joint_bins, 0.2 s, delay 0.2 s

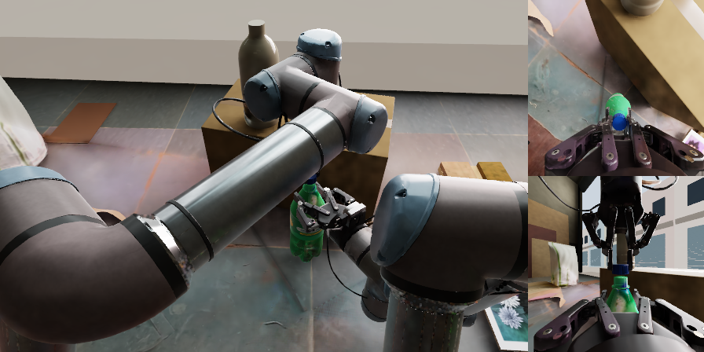R joints 82 -54 129 -256 -47 -179, 585 -60 244, 83 56 0, 56 -83 0, 56. L joints 47 -66 65 -89 -89 103, 580 -63 310, 0 1 -100, 57 -82 -1, 31. Camera -8 -3 866, 72 6 -69, 3 -100 -5

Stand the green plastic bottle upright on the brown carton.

128 128 128 128 128 128 46 128 128 129 127 128 128 1
